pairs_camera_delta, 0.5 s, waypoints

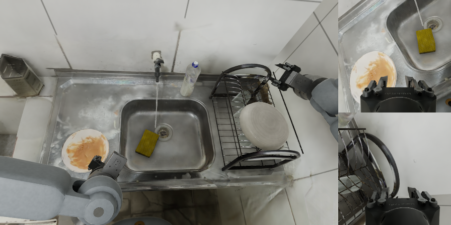R 407 -163 817, -9 -43 90, 43 -83 -35, 44. L -220 169 726, -24 -5 97, 80 55 23, 42. Camera 864, 12 -46 -88

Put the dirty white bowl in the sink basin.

R: position x=+0 y=+0 z=+0 rotation rx=+0.1 ry=+0.0 rz=+0.0 grip=-1 | L: position x=-22 y=+9 z=+54 rotation rx=-0.2 ry=-0.1 rz=-0.1 grip=-1
